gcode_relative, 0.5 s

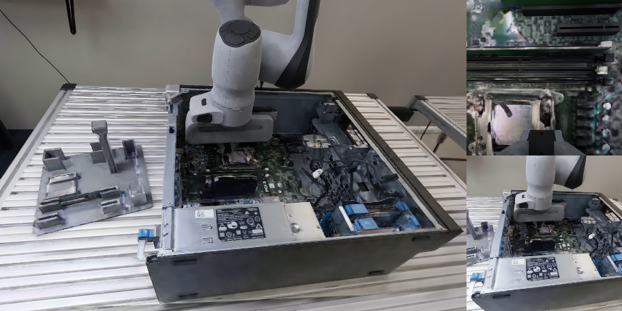R 319 64 61, -8 0 -100, 39 -92 -3, 0. Camera 765 150 477, -71 -11 -69, -26 96 11

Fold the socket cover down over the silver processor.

G91 G1 X0.1 Y0.4 Z0.2
